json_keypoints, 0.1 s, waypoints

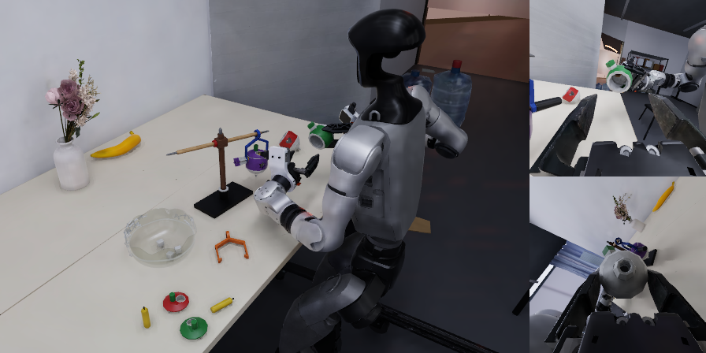R 203 -143 155, 75 66 4, 33 -32 -89, 60. L 208 -44 144, -3 -97 26, -98 8 20, 73. Camera -264 889 718, 46 -72 -52, -84 -54 0
{"right": {"points": [113.1, -222.5, 150.6, 189.8, -130.4, 190.9, 216.3, -156.2, 120.0]}, "left": {"points": [210.7, 72.0, 113.4, 162.4, -40.4, 153.1, 253.0, -47.5, 135.0]}}

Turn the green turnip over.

{"right": {"points": [107.0, -208.3, 145.9, 180.8, -118.6, 190.2, 205.3, -133.4, 131.7]}, "left": {"points": [209.9, 64.2, 119.5, 154.7, -47.4, 152.6, 246.9, -57.1, 141.9]}}
